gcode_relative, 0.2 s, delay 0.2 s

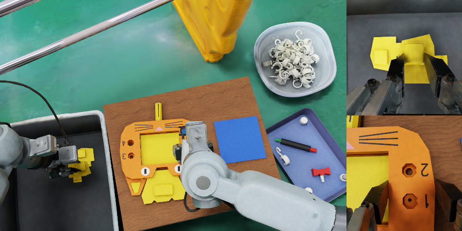R 400 -49 170, 47 -6 -88, -11 -99 0, 55. L 432 272 73, -1 -39 -92, -100 4 -1, 23. Camera 114 61 1193, 35 -8 -94, -21 -98 0

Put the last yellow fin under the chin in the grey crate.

T1 G91 G1 X0.0 Y0.0 Z0.0 A0.0 B0.0 C0.0 S40.2
T2 G91 G1 X-0.1 Y0.3 Z-0.8 A0.3 B-0.3 C0.4 S38.1
